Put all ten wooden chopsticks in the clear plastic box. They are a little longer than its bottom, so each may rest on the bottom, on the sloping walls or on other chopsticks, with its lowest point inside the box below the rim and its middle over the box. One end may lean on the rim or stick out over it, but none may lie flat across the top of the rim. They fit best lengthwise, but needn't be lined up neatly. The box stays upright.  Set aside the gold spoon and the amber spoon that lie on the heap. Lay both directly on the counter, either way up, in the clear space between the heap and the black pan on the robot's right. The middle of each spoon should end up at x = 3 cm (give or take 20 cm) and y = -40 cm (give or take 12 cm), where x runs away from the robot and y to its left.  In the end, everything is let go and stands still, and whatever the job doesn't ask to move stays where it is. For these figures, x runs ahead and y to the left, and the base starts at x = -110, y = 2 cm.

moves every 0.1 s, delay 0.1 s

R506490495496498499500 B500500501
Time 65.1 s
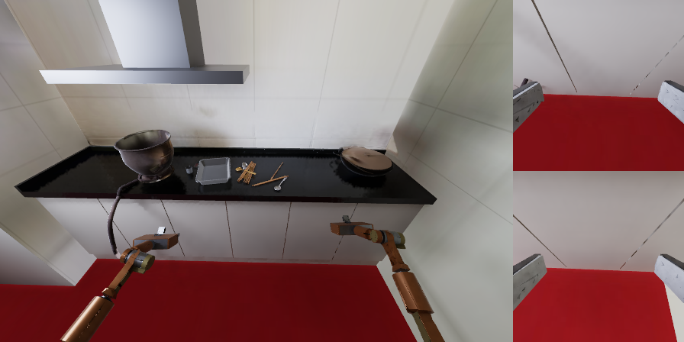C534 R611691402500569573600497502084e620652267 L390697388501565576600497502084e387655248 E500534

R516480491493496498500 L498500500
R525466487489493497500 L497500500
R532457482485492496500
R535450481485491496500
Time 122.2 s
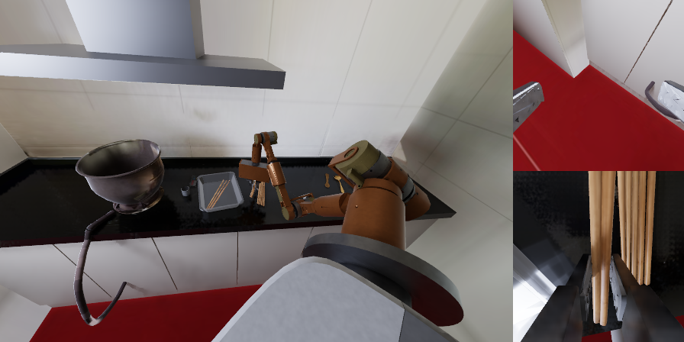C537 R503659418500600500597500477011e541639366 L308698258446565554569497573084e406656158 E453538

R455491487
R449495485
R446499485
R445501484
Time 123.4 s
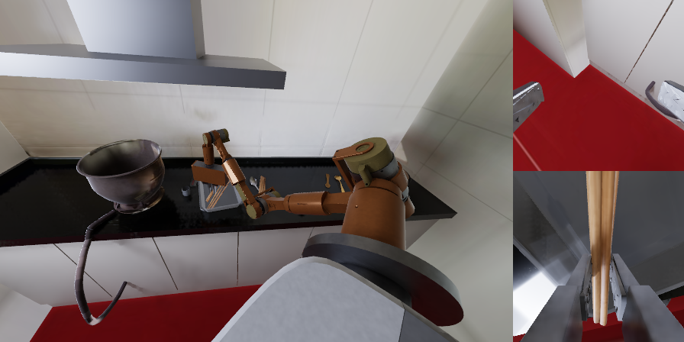C537 R454657405500600500597500477011e508629358 L308698258446565554569497573084e406656158 E453538

hold
R501511500
R502522500
R502526499
R501526499
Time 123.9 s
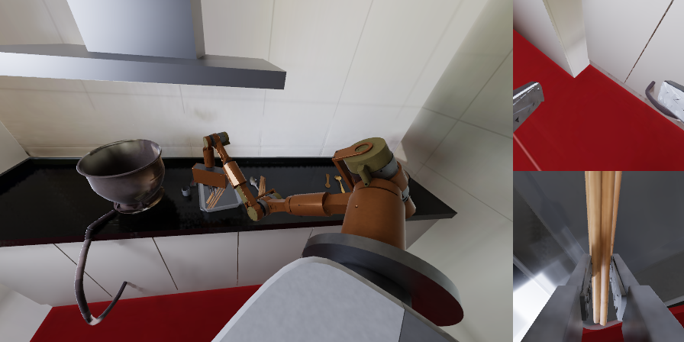C537 R455663405500600501597500477011e510631356 L308698258446565554569497573084e406656158 E453538

R500522500
R500517500
R500509499499501500522
R501503499499501500522
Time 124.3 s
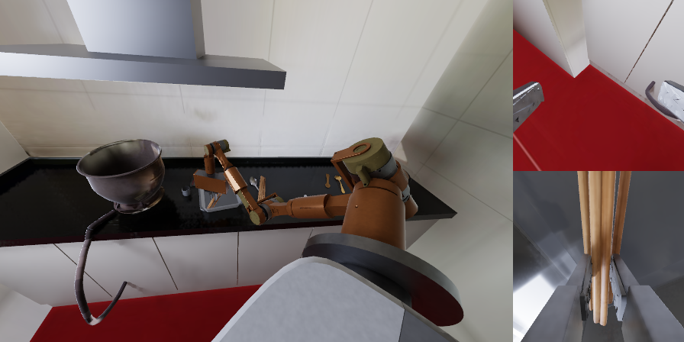C537 R455670405501600500597499476026e511633355 L308698258446565554569497573084e406656158 E453538

R500501500500500500506
hold
hold
hold
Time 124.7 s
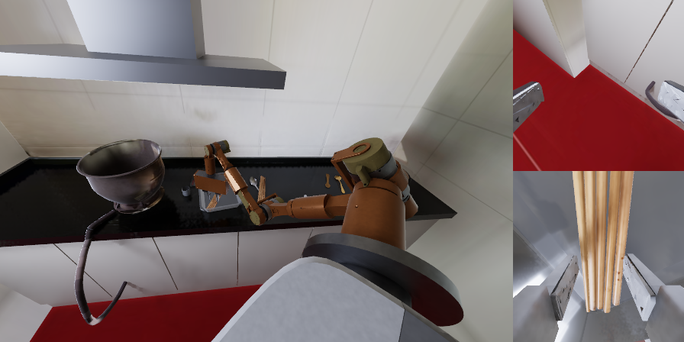C537 R455670405501600500597499476033e511633355 L308698258446565554569497573084e406656158 E453538

R500488500
R500476500
R512466507
R524460513
R538475521500497500505
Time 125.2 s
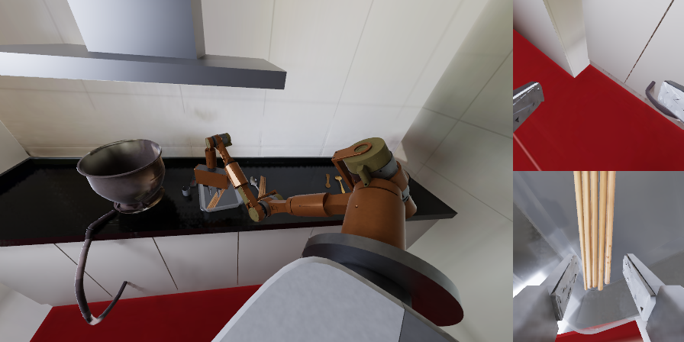C537 R460657407501600500597499476033e513631359 L308698258446565554569497573084e406656158 E453538

R549493526500493500505
R554500527500494500505
R554501527500495500500
R553501527500495499500
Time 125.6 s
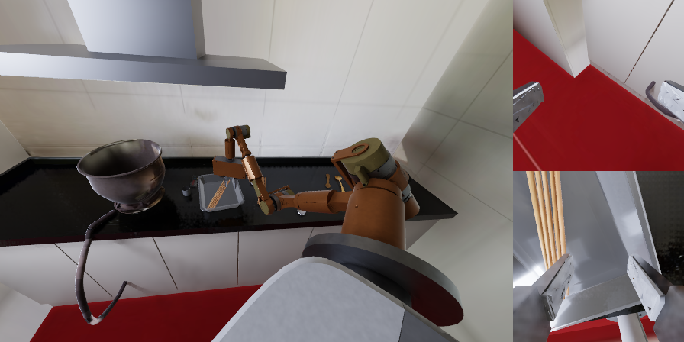C537 R481655418500600500599500486041e526632368 L308698258446565554569497573084e406656158 E453538

R555501528501495499500
R553505527500495500507
R554509527500495500507
R547519523
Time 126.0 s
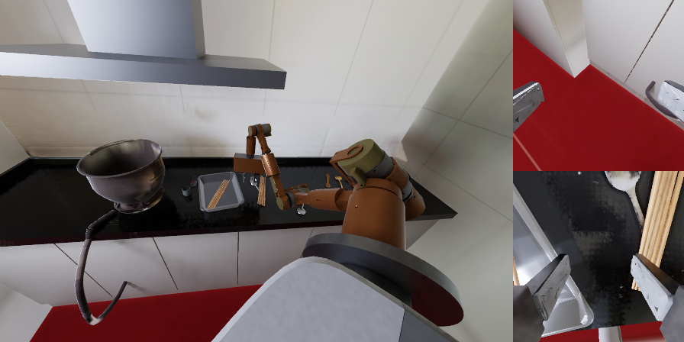C537 R504656429500600500600500495047e542634373 L308698258446565554569497573084e406656158 E453538

R541529520
R529526513
R518520508
R508511504
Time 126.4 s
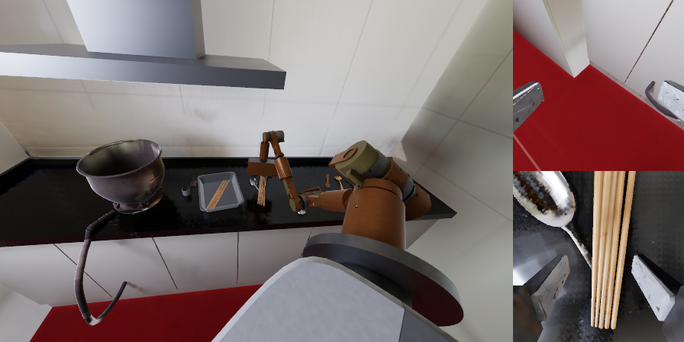C537 R517667435500600500600500495047e554636373 L308698258446565554569497572084e406656158 E453538

R502502501
hold
hold
R500503488500501500500
R500505476500502500500
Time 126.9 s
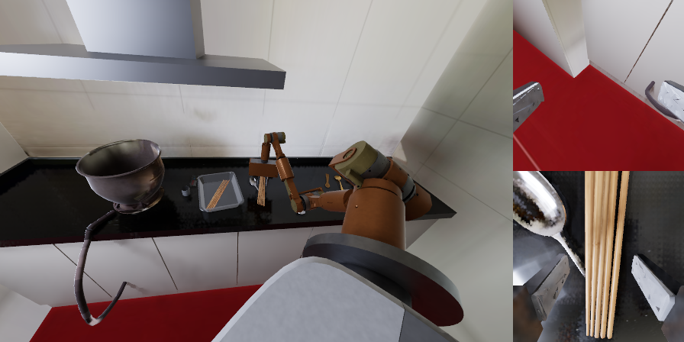C537 R518667435500600501600500494047e555638371 L308698258446565554569497573084e406656158 E453538

R500509475500502499506
R500512478500502499506
R500515488
R500517497
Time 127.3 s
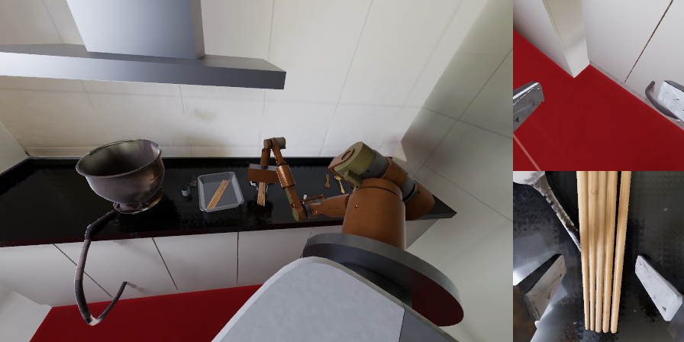C537 R517672426500600500600500492053e556641366 L308698258446565554569497573084e406656158 E453538

R501510499499500500495
R501503499499500500495
R500501500500500500493
R500501500500500500493
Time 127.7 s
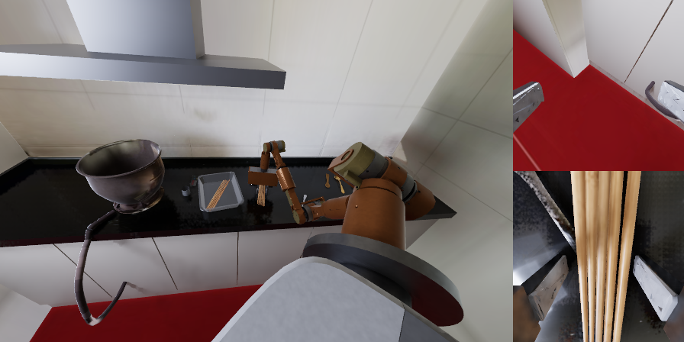C537 R517674426500600500600500492046e556642364 L308698258446565554569497573084e406656158 E453538

R501500500500500500493
R500500500500500500493
R500501500500500500493
R500501500500500500493
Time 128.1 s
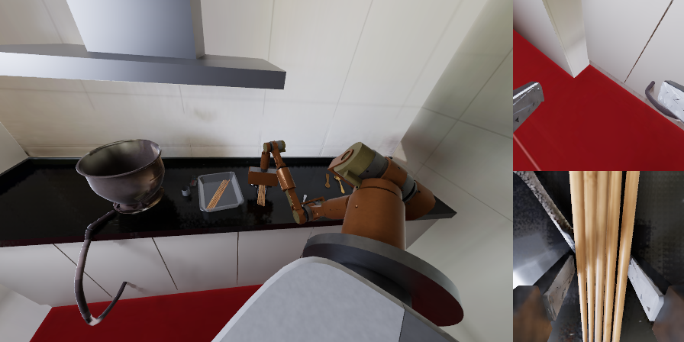C537 R517674426500600500600500492036e556642364 L308698258446565554569497573084e406656158 E453538

R500500500500500500493
R500500500500500500493
R500500500500500500493
R500500500500500500493
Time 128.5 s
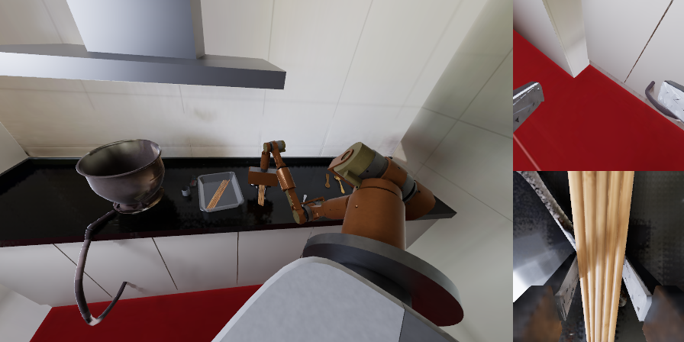C537 R517674426500600500600500492029e556642364 L308698258446565554569497573084e406656158 E453538

R500501500500500500493
R500501500500500500495
R501500500500500500495
R500500499500500500507
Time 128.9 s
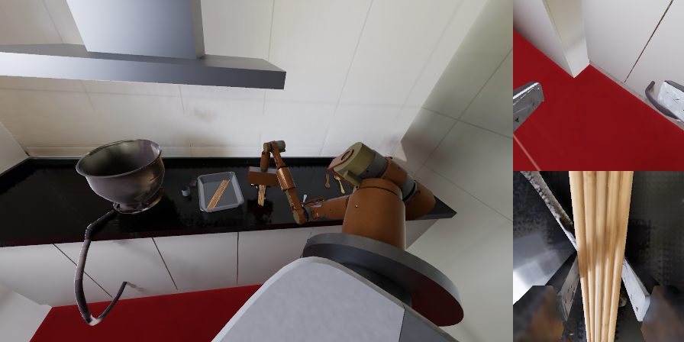C537 R517674426500600500600500492029e556642364 L308698258446565554569497573084e406656158 E453538

hold
hold
hold
R500489500
R500479500
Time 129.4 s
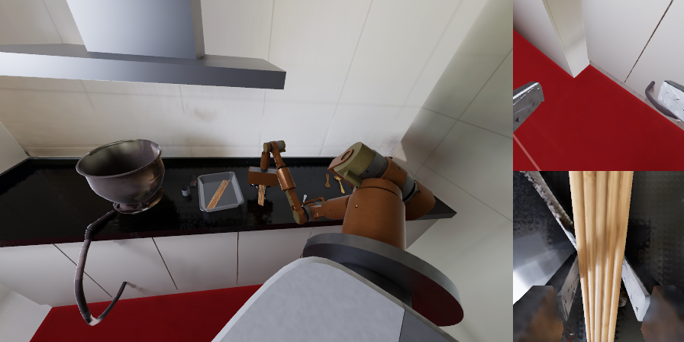C537 R517673425501600499600499492029e556642365 L308698258446565554569497572084e406656158 E453538

R500472500
R500468501
R500481501
R500495501
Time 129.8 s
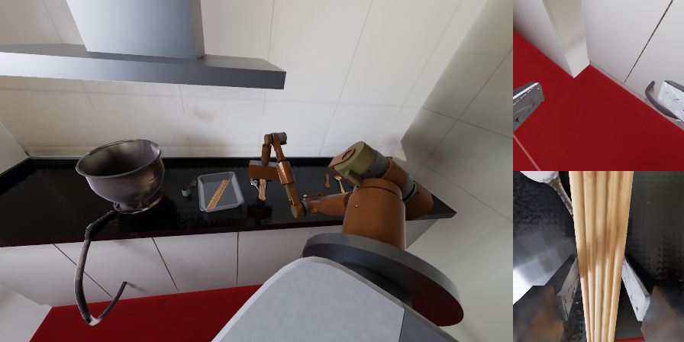C537 R517661426500600500600500492029e554639369 L308698258446565554569497573084e406656158 E453538

hold
hold
R491495498
R481490496
R469488495
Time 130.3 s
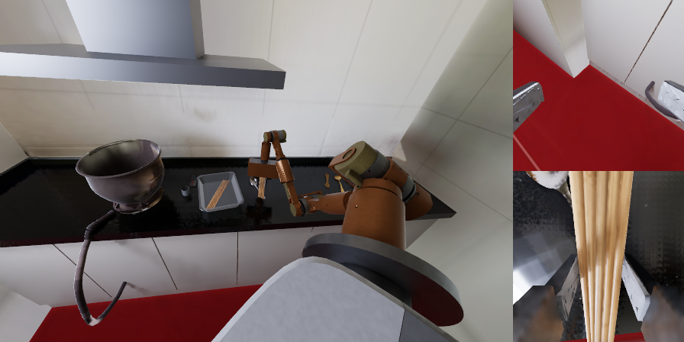C537 R514660425500600500600500492029e550638370 L308698258446565554569497572084e406656158 E453538

R459488493
R452492491500503500500
R449497491500506500500
R446500490500505501500
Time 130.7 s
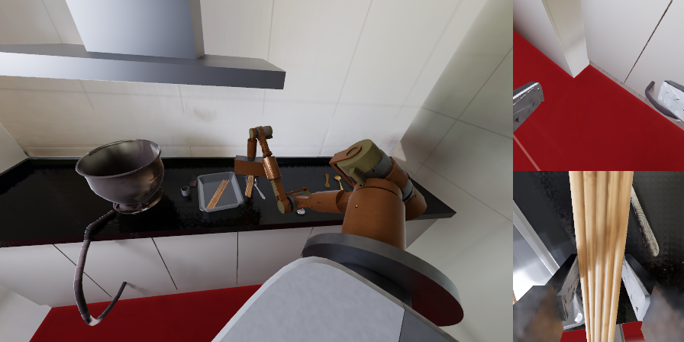C537 R495656422501600500599499487029e536635370 L308698258446565554569497573084e406656158 E453538

R447500490500504500500
R446500489500504500500
R447500490500505500500
R452500491500504500500
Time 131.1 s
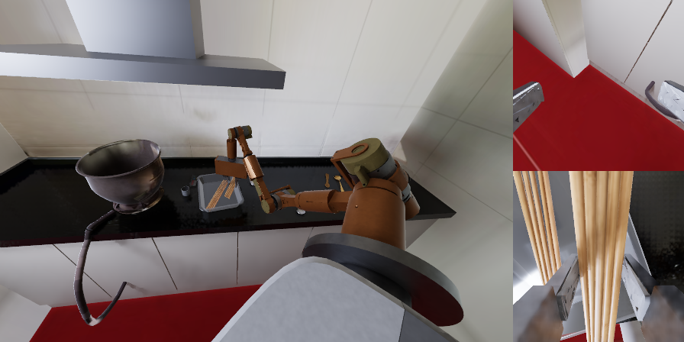C537 R472657418501600500598499479029e520630366 L308698258446565554569497573084e406656158 E453538

R457500492500503501500
R469500494
R478500495500502500500
R489500498
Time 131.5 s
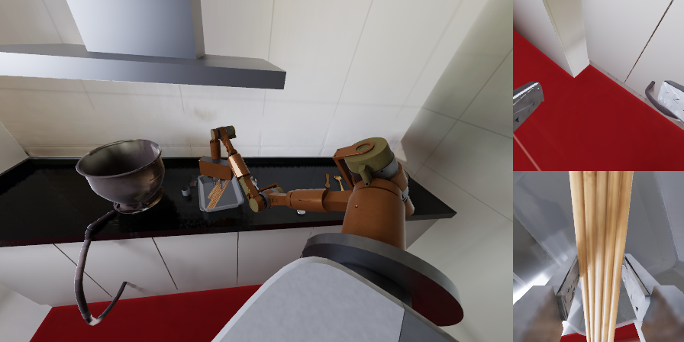C537 R458657415500600500597500475029e510626364 L308698258446565554569497573084e406656158 E453538

R497500499
hold
hold
R501510500500499500500
R502519500
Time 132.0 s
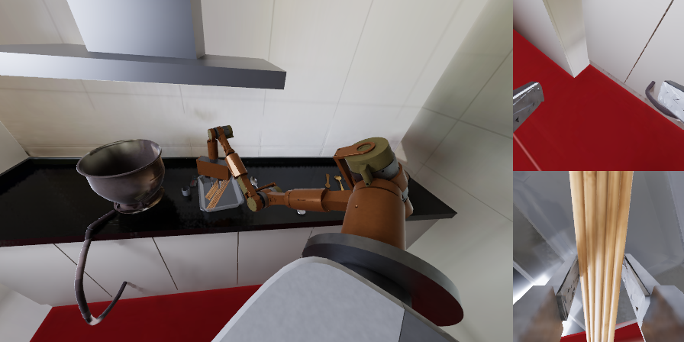C537 R457658416500600501597500475029e509626363 L308698258446565554569497573084e406656158 E453538

R502523499
R501524499
R500520500
R500516500
